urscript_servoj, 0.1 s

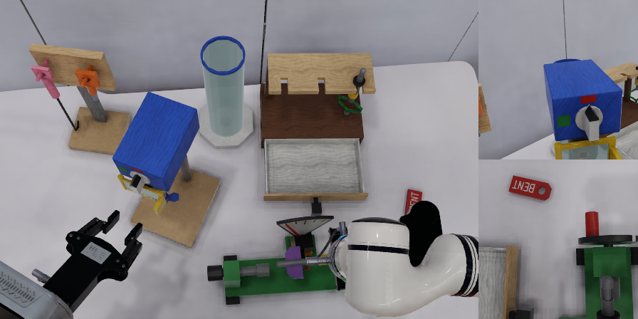R joints 52 98 47 106 45 -101 -9, 294 -136 111, 21 -9 -97, -98 -1 -21, 10. L joints -9 -53 -21 -123 76 32 51, 337 172 236, 76 -51 -41, -56 -83 -1, 30. Camera 133 33 914, 39 -4 -92, -9 -100 0
servoj([0.9050, 1.7171, 0.8229, 1.8495, 0.7800, -1.7560, -0.1566]) # right
rq_move(210) # right
servoj([-0.1556, -0.9277, -0.3752, -2.1527, 1.3302, 0.5646, 0.8931]) # left
rq_move(115) # left

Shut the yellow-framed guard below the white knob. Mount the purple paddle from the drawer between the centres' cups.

servoj([0.8857, 1.7441, 0.7882, 1.8223, 0.7454, -1.7237, -0.1534]) # right
rq_move(255) # right
servoj([-0.0477, -1.0164, -0.3912, -2.0797, 1.5694, 0.6247, 0.7781]) # left
rq_move(112) # left
